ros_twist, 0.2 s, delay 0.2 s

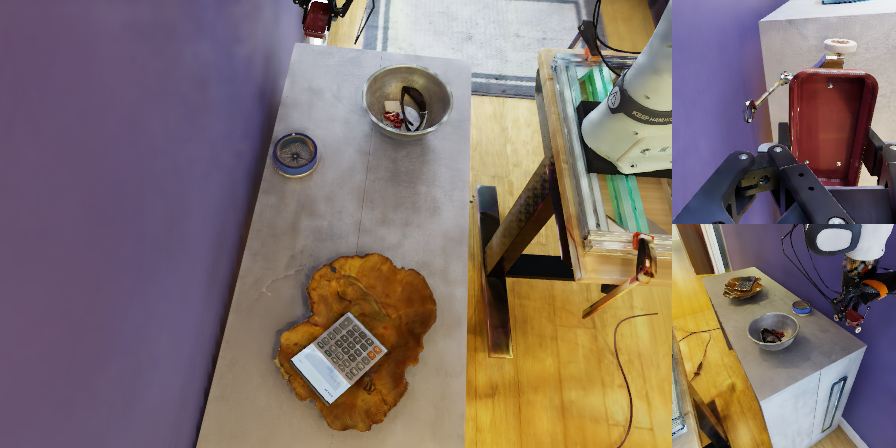R 638 -229 126, 18 14 -97, -98 13 -16, 51. Camera 531 664 899, 3 -45 -89, -100 -8 0

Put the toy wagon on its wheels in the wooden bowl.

twist: {linear: {x: -0.034, y: 0.142, z: -0.005}, angular: {x: -0.03, y: -0.01, z: -0.54}}
gripper: {position: 0.010}
